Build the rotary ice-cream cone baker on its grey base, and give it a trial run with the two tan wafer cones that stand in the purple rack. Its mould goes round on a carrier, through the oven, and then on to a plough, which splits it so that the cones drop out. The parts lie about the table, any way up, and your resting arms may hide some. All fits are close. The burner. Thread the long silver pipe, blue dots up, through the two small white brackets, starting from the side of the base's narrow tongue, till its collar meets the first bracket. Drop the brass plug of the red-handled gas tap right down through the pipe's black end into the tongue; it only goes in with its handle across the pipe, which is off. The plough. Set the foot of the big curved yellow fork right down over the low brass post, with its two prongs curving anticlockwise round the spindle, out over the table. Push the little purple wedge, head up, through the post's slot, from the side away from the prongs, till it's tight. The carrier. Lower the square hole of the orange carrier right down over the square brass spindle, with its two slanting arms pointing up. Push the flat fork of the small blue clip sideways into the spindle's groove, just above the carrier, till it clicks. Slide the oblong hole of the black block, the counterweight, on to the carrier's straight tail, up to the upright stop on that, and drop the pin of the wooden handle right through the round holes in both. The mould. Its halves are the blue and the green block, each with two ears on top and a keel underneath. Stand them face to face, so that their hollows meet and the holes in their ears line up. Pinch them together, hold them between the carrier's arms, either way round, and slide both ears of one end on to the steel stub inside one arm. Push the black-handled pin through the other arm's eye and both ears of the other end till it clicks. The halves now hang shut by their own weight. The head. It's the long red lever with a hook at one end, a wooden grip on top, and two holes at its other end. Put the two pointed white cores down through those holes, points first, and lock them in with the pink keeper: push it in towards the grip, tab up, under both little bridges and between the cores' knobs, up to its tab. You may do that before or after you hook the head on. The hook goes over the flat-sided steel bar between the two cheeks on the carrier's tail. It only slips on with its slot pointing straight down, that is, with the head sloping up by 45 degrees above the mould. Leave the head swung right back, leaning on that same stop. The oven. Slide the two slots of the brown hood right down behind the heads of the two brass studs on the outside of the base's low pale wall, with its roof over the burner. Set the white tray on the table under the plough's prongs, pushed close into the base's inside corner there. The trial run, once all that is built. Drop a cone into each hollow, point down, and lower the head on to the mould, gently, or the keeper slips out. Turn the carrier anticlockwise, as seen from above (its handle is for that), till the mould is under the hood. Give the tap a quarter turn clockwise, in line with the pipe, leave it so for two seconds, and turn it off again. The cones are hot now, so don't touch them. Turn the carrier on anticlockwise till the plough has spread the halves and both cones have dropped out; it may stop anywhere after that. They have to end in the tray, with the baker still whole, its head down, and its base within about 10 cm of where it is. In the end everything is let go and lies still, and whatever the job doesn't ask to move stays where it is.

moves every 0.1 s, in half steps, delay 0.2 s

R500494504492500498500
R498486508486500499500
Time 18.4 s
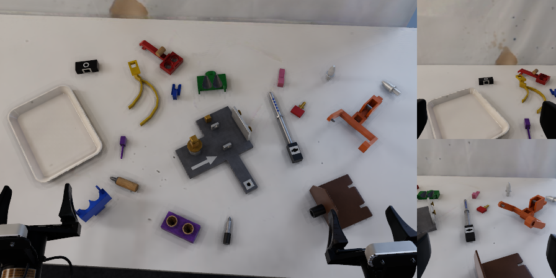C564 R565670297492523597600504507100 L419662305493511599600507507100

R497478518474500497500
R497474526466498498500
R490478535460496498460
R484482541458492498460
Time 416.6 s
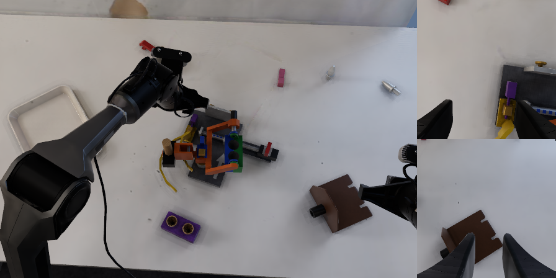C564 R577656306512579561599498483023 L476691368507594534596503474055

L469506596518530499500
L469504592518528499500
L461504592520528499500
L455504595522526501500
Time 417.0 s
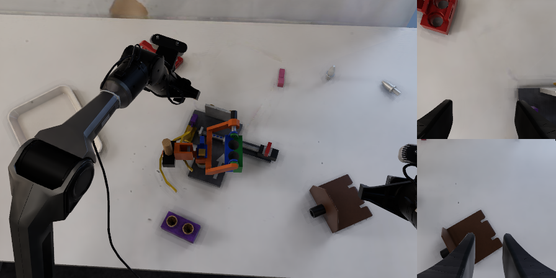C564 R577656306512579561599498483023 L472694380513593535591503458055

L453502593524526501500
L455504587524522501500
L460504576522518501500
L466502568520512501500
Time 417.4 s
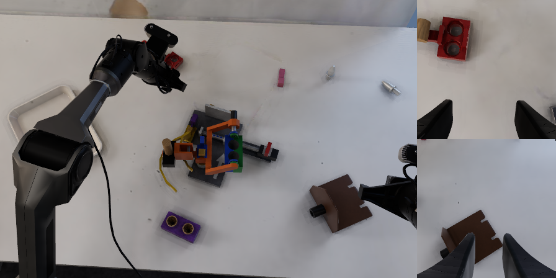C564 R577656306512579561599498483023 L467698390519590539584506445055

L471498558518510501500
L481500549514504501500
L486502543512502501500
L490502539510498499500
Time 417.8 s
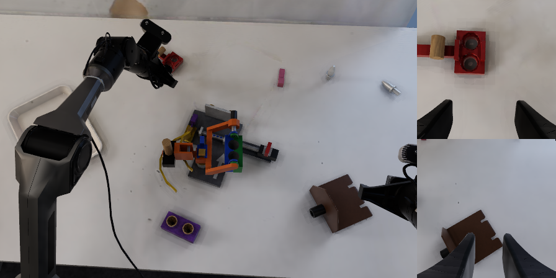C564 R577656306512579561599498483023 L464701396521589541579509440055

L490502535510498499500
L490496531510498499500
L490496531510498499500
L490496533512498499500
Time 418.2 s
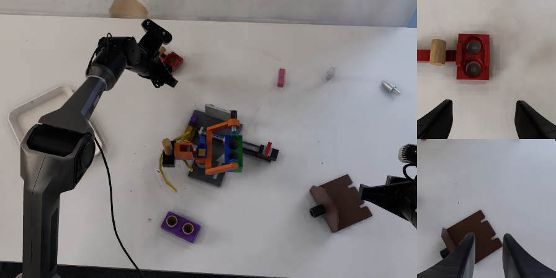C564 R577656306512579561599498483023 L464704398521589541579509440055

L490496533512498499500
L490492531510498499500
L489488529510498499500
L489484527510498499500
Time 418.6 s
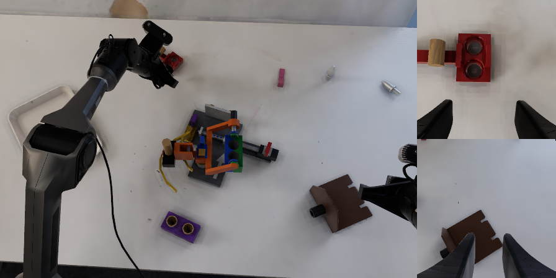C564 R577656306512579561599498483023 L464705399521588542579509440055

L487486523510498499500
L487486523508498500500
L487486523508498500500
L487486523508498500500
L487488521508498500500
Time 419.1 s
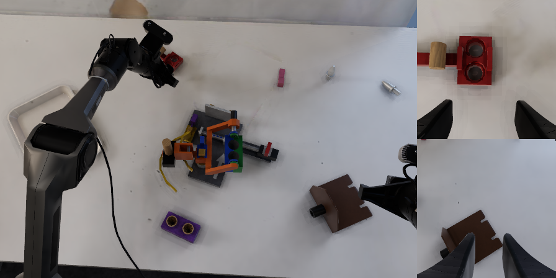C564 R577656306512579561599498483023 L464705400522588542579509440055

L487488521508498500500
L487490521508498500500
L487490521508498500500
L487490521508498500500
L487490521508498500500
L487488521508498500500
L489490519508498500500
L491490515
L493492512
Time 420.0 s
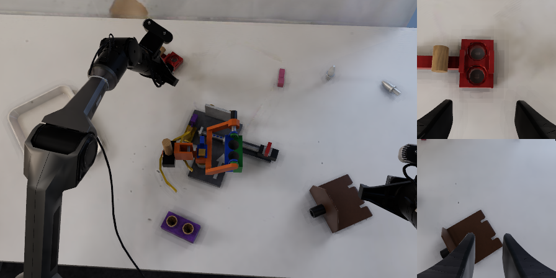C564 R577656306512579561599498483023 L464705401522587544579510440055

L493494510
L493494510
L493494510
L492494508
L492494508
L493494510
L492494508
L492494508
L492494508
L492494508
L497510516
L501526524
L507536528
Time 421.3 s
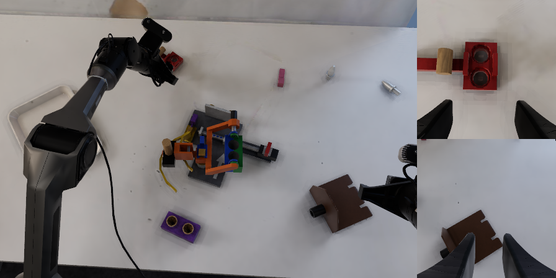C564 R577656306512579561599498483023 L464705402522587545580511441055

L509542526
L509532522
L507524518
L505514512
